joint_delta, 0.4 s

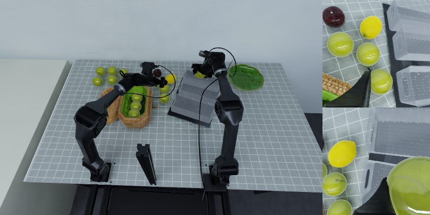R joints 4 128 -127 7 71 16, 532 -222 176, 37 14 -92, -19 -96 -22, 61. L joints -27 106 -88 -21 32 2, 446 23 202, 52 -49 -69, -39 -86 32, 92. Camera -166 -21 934, 52 2 -86, 3 -100 -1

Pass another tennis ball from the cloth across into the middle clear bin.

R485624376219497538470 L427634361800576065491
